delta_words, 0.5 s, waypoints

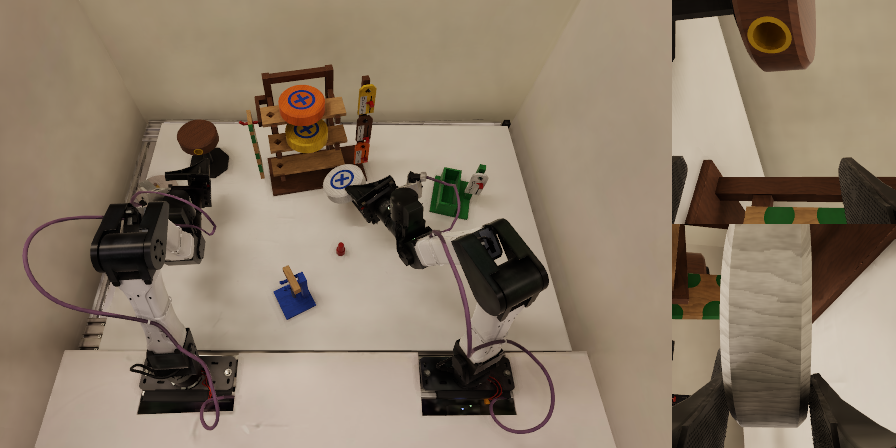R 53 828 574, -44 25 86, 36 93 -8, 34. L -335 843 645, -19 10 98, 18 -97 14, 71. Camera 964, 1 86 50, 100 -1 0

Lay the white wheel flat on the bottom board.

R left 59 down 7 near 9 ccw 3 tipleft 16 close 34 L left 24 down 3 away 24 tipaway 4 tipright 12 open 1
